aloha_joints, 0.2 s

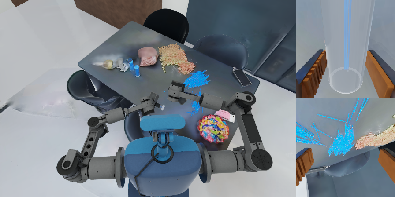R joints 24 92 -68 53 97 -58, 496 -179 161, 61 -33 -72, 72 62 33, 66. L joints -11 101 -61 -66 68 45, 472 -1 41, 37 -23 -90, -78 44 -44, 38. Camera -113 48 1114, 51 0 -86, -4 -100 -2
[-0.189, 1.756, -1.065, -1.155, 1.192, 0.778, 0.56, 0.423, 1.608, -1.181, 0.925, 1.700, -1.007, 0.98]

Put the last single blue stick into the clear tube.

[-0.177, 1.757, -1.057, -1.155, 1.185, 0.783, 0.38, 0.423, 1.608, -1.181, 0.925, 1.700, -1.007, 0.99]
